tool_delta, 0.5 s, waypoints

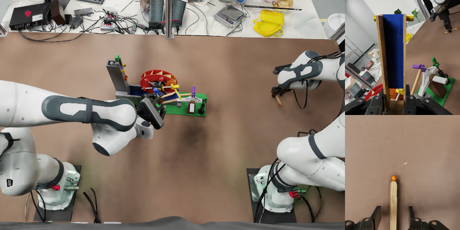R 661 1074 677, 0 100 0, 97 -1 24, 44. L -24 786 466, 57 34 75, 52 56 -64, 31. Camera 1092, 2 90 45, 100 -2 0

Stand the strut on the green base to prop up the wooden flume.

R497498500500500500499 L500500500500500500469
